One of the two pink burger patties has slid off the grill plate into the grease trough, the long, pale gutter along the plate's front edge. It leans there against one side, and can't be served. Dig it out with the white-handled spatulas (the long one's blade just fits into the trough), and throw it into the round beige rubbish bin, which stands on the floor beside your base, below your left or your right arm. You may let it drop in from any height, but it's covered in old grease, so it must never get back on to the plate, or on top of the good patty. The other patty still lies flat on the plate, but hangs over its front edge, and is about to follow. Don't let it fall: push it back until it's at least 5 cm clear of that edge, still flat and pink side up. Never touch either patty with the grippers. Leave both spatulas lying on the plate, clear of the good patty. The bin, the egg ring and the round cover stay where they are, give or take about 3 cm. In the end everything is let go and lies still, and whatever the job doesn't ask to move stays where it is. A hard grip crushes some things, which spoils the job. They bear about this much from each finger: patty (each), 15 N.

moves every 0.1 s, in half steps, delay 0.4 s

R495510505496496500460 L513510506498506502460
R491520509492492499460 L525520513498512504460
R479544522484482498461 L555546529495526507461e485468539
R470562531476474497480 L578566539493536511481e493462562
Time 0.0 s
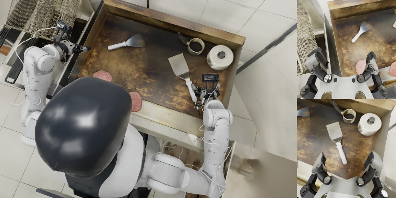C577 R573714321502559581600498498121e570712200 L411706378544557569585498447120e355717277

R466574536472470497491 L589586549488544515492
R465574540470470495500 L601586552488546513500
R470564537474474495500e512490574 L602582556490546513500
R474548533482478498500e507492565 L602580554490546513500
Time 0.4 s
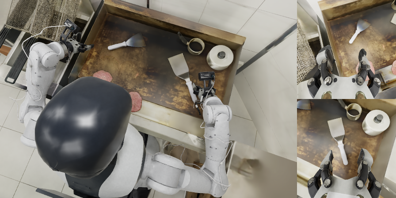C577 R569721324495565576600498508075e573710204 L419712382551560562577500436074e356715283

R485530522488486499500 L585566548491538511500
R488520515492492499500 L572554541493530509500
R495508507 L547534530495520505500
Re512480501 L530520518496512504500
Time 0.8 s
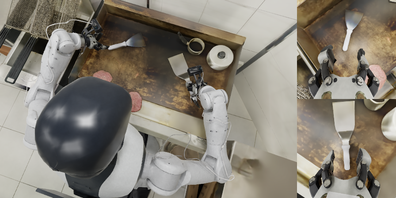C577 R562736330483579559596499529070e576708218 L439731392561570538552501414070e365710300

Re512478497 L511508509e508480517
R504498500 L506500503e495486507
R502498500
hold
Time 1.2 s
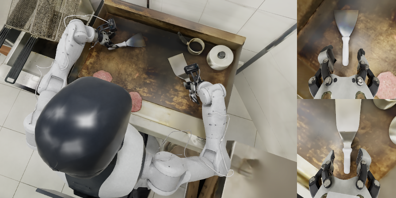C577 R560739333480581555594500534070e576708223 L452741398563574522534499406070e380706312

hold
hold
R502514500 L500514502
R502528502 L500528500
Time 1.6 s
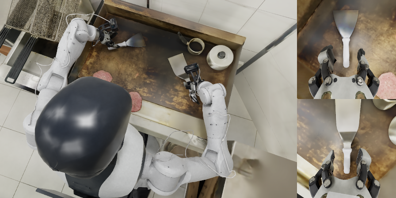C577 R561739333481582555594500534070e578706223 L453741399563575521532499405070e381704314

R502548500 L500546496
R500556500 L501560494
R500548498 L499552494e493502495
R500534500 L499538494e488496499
R500516500 L496518500
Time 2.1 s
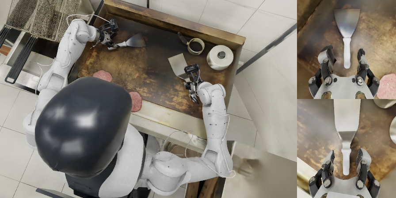C577 R561742333481581555594499534070e577706222 L453744400563575522533500406070e381705314

R498508500 L498506500
hold
hold
hold
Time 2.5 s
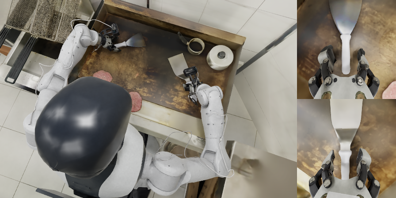C577 R562750333481582555594499534070e576708221 L453753399563575521532499405070e380705313

hold
R498500500500500500460 L500500500500498500460
R500500500500500500460 L500500500500498500460
R500500500500500500460 L500502498500500500460
R500500500500500500461 L500502500500500500462
R500500500500500500462 L500500500500500500470
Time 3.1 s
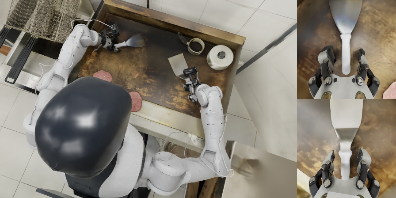C577 R562751333481582555594500534064e576708221 L452753399563575521533499406064e380705313

R500500500500500500462 L500500500500500500470
R500500500500500500462 L500500500500500500470
R496482498494496497490 L500486496497500508490
R495466495489492495490 L501472492494500513490
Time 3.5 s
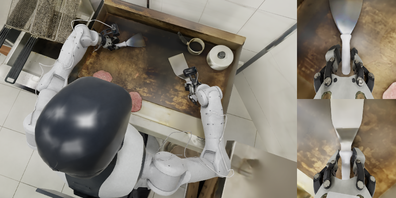C577 R562751333481582555594500534038e576708222 L453753399563575521533499406031e380705313

R489420495479484490490 L508432485493500529490
R487384492471480487490 L513400477489500543490
R475368475474470481490e550362558 L512376465489504547490
R468376448474460479490 L501372456487502547490e499350558
R463408401477452475490e547318477 L461398439491498539490
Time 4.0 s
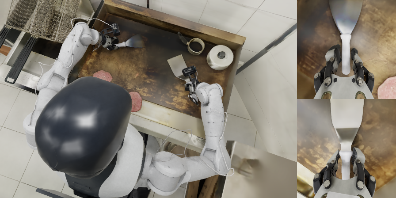C577 R560748331481587546593500538038e577705225 L451750397555581518534498406031e381702315

R453426370483446476490e530348447 L412422425493494540490e409328506
R443442350486442480490e518376428 L385448416496494532490e396370476
R439454352490442483490 L389464415497494522490
R445460371494450485490 L396472411496494518490
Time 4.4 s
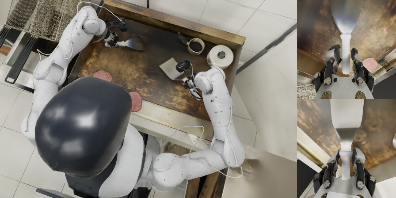C577 R553728324482595525582501557038e583685234 L453730387530595507534496406031e383686323

R449464385493454487490 L402472408496496516490
R465498421497466494490 L402470408496494514490
R477530451502476498490 L402470408496494514490
R487542472502488502490 L402470408496494514490
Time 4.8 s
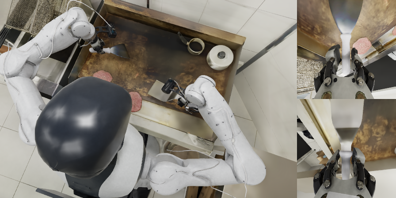C577 R541718296487599509554500584038e587663224 L432721370511599503539498408031e364662318

R492536485500494504490e500502486 L404468410496494514490
R498518496e499490494 L402466410498492514490
L395466401496492516490e460428379
R500496502 L395472399496492514490e467428369
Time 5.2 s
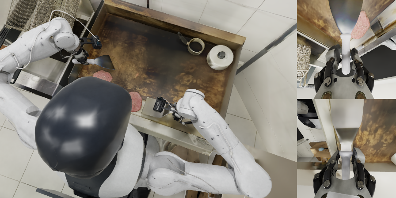C577 R534720282489599505534499594038e586658216 L413716351501600498543498410031e349650305

L393478397496492514490e472438362
L416506412497492508490e483450383
Re496480498 L442536429498492504490e496458415
Re494474497 L473540459
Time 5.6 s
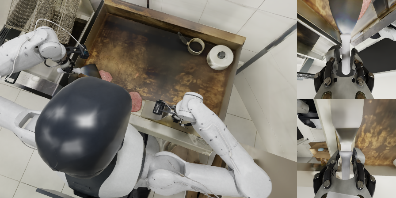C577 R534723281488599504532500595038e586658215 L397712336492600495546500411031e342638289

L490530481
L499514494e515474494
Le517474496
L496498500
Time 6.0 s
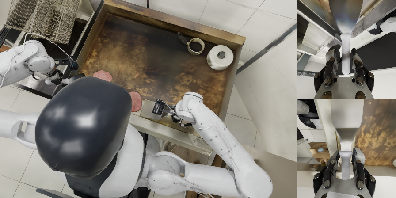C577 R533723281487599504532500595038e586656215 L384715322487599493549500413031e340629272

hold
hold
hold
hold
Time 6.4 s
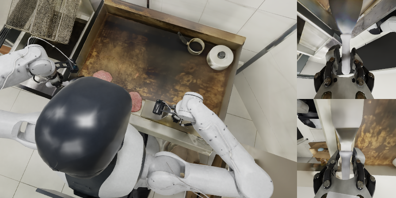C577 R534723281488599504532500595038e586655215 L383718321487599493549500413031e341626271

hold
R504514498502502504490 L500508500
R506528497501502506490 L500516500
R507536493501504510490 L500530498e519478512
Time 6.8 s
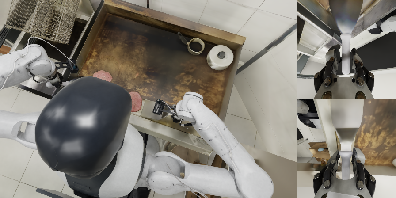C577 R534723281488599504532500595038e586655214 L383718320487599493549500413031e341626271

R507536493501504510490 L500538496e522474517
R505534491501502510490 L493530493
R503530490501500508490 L496520496
R503532492501502508490 L504512498
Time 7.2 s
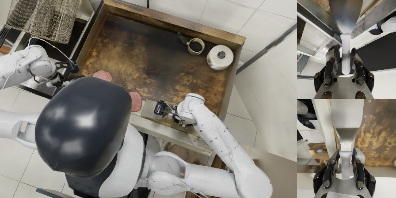C577 R535726281485599506533499595038e586658212 L384720321487599494549501413031e342626272

R501534494503502510490 L514508498500498500490
R503538494503502512490 L532504502500494500490e517490528
R507540495503502512490 L546502503498492500490e525488541
R507542495503502512490 L553502510500492502490
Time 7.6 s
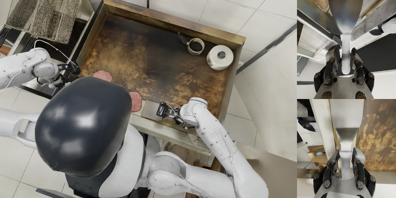C577 R536733280479598508533499594038e586666206 L384725321487599493549501413031e345623276

R507542495502502514490 L559504511500490502490
R504538496501502512490 L563504511500490500490
R504532496499502508490 L563504511500490500490
R502518496 L563504515500488500490
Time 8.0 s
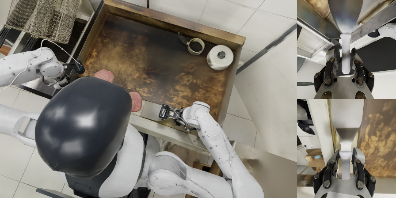C577 R537740279473596510533499594038e585671202 L391725322487599493554501416031e348622281

R502506496 L562504517498488502490
L558504519500488502490
L556504519500490500490
L547504515500492500490
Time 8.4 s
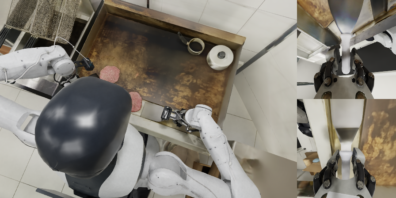C577 R538746279466593512533500594038e584674199 L403725324488599492561501421031e355621291

L539504515500492500490
L525502509500494502490
L515502506
L500494498502498498490e486508498
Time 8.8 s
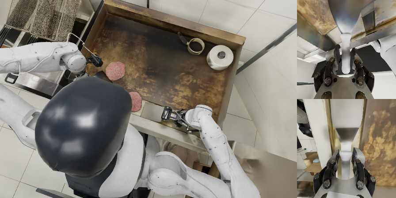C577 R538747279466593511533500594038e584674199 L415725327489599491567500426031e365619299

L491484491e468508484
L482470480502500496490
L476460477505500495490
L480468482505500495490
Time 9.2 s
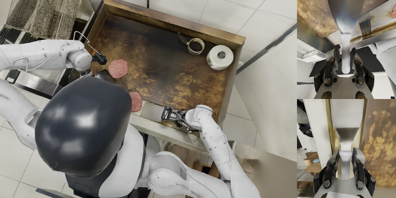C577 R538747279466593511533501594038e584675198 L419725329489599490570501428031e368619302

L487478488
L493490493
L496498498
hold
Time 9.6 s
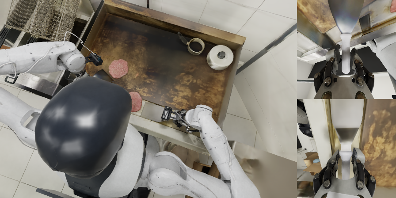C577 R538747279466593511533501594038e584675198 L416719325492599492570500428031e361620296

hold
R487508507502500504490 L506506515502502496490
R475516511503500508490 L515510528505504495490
R456518513503500510490 L533522564508510487490
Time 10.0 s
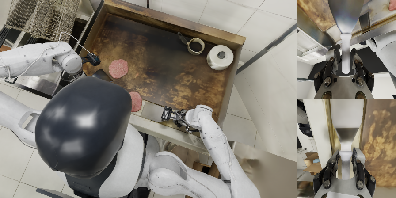C577 R538747279466593511533501594038e584674199 L415717324492599493570501428031e358620294

R444518516503500510490 L550532592510516481490
R437510519 L559542616513516477490
R435504519 L566546624515520476490e531548566
R431500518 L568548629515520476490e532558568
R431500518 L570548625513518473490
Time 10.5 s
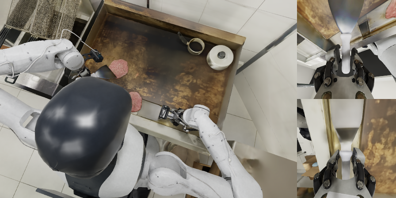C577 R532749281461591514534500594038e585671203 L420720333500600498565499424031e360622298

R431500518 L568548627513520473490
R431500518e490488583 L566548628515520474490
R431498518e487496579 L562548624515518478490
R429498518 L559546618513516477490e557586551
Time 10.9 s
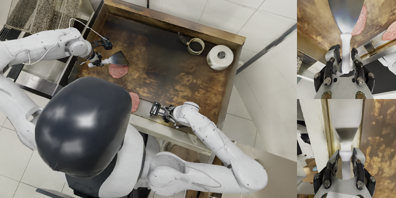C577 R518750287460590515535500594038e586662220 L436729362521597509551497414031e368632311

R429500520 L544548592510512479490e540586539
R431500520 L528552570508506479490
R433500520 L511560542506504481490
R433500520 L499564530506500481490
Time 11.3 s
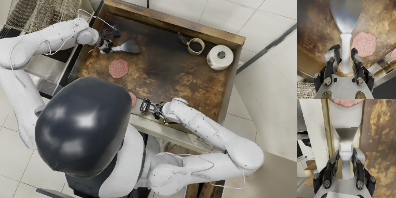C577 R506750290460590515535500594038e584659234 L448736384538591514538499408031e378641321

R448498514e476514550 L492556515504498486490
R463498510e484516532 L493542509501498490490
R481500504 L498518504
R492500501 L500508502
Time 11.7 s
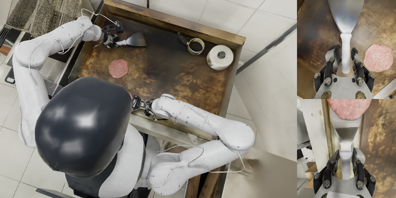C577 R494750295460590514534500594038e579658249 L453746397552583518533500406031e383655326

hold
hold
hold
hold
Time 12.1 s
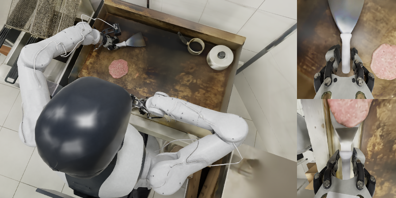C577 R488750296459590514534501594038e576659255 L452753399557580519533499406031e383661327

R502492500501500506490 L502500500500500500540
R504486498505500511490 L500500500500500500540
R514476498506498519490 L500484500500500500534
R519468494507496525490 L498468500500500500514
R537462494506492521490 L490430499
R551460494504486515490 L481404494
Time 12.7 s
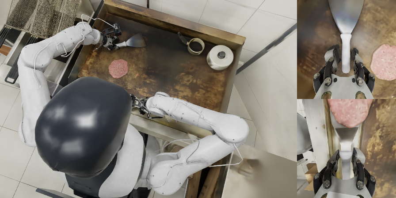C577 R488750297457589515533500594038e577660253 L452753399557580519533499406046e383661327

R552464504505488511490 L474400495
R547468508503492508490 L473412491
R532478504501494506490 L477442491e460484481
R522486505502496504490e505512476 L485462494e471496487
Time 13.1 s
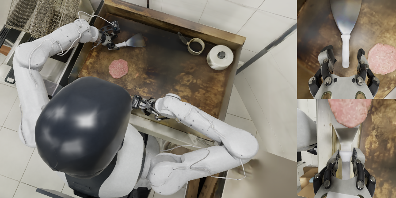C577 R493743295444581514526501596038e583661240 L451744398557580519534499406069e380657325

R510492501e504512486 L495484495
R504496502 L498496498
hold
hold
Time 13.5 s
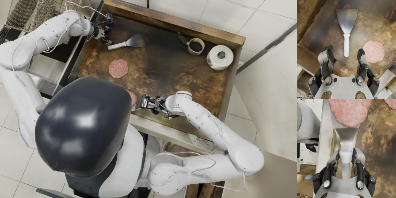C577 R500738295438578511519501598038e586662231 L446729397557580520534499406069e372650321

hold
R510498501500494500490
R518496502500486500490
R535492510502474500490
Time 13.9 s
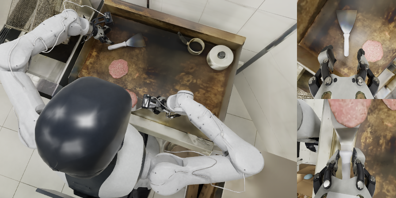C577 R501737295438578511519501598038e586663229 L446728397557580520533499406069e371650321

R545490511502466500490
R549490516500464500490
R545488513500462500490
R557488509501460494490
R566486504501458494490e433388571
